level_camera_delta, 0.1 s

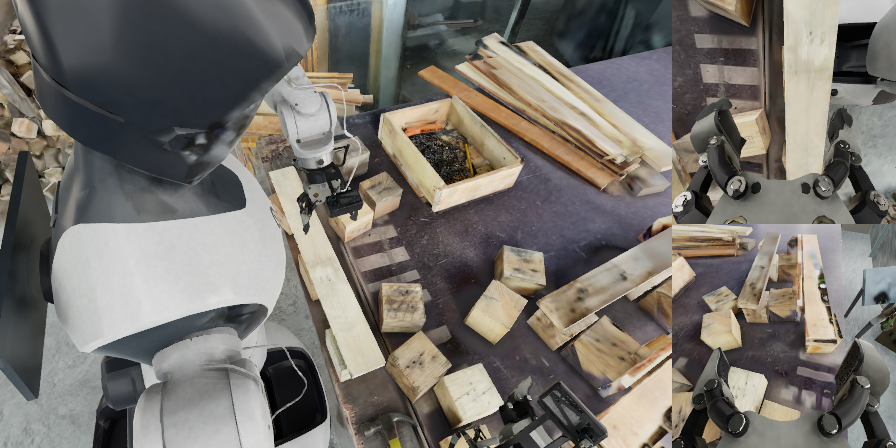R 338 610 110, 81 26 52, 54 -2 -84, 120. L -10 683 512, 18 91 -38, -93 3 -37, 98. Camera 853, 1 80 60, 100 -1 0

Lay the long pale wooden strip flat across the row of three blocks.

done
